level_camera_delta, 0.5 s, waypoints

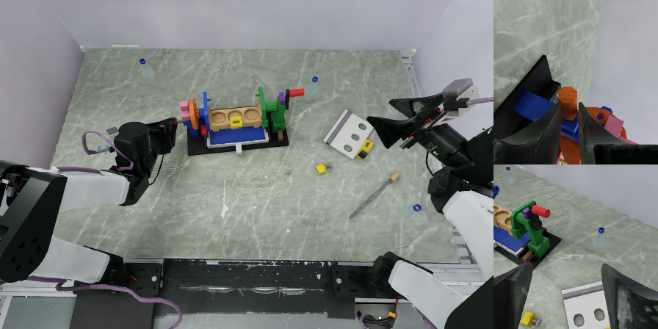R 296 488 333, -62 0 78, 78 0 62, 68. L -207 637 396, -1 43 90, -3 -90 43, 16. Camera 720, 0 92 39, 100 0 0

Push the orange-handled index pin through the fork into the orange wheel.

R500500500500500500501 L519501504500502498484
